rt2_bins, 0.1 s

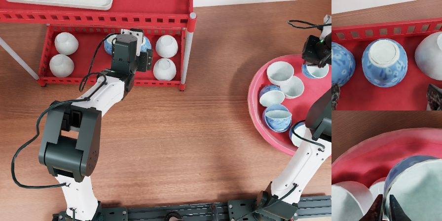R 434 -442 130, 14 1 -99, -42 -90 -7, 6. L 525 104 99, 77 -15 -62, -20 -98 -2, 81. Camera 33 38 899, 33 -2 -95, -6 -100 0

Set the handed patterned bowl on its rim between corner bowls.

0 128 131 133 130 124 127 255 125 125 130 121 130 127 43
